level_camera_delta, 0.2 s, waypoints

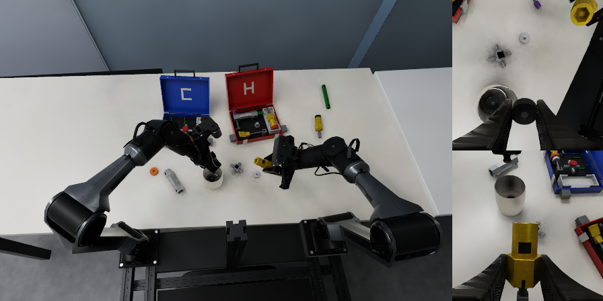R 132 763 354, -66 73 18, 20 -6 98, 33. L -33 751 358, 54 84 -2, 51 -35 -79, 24. Camera 922, 0 88 47, 100 0 0

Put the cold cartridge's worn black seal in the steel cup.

R500497500501501501486 L487544501504487542487
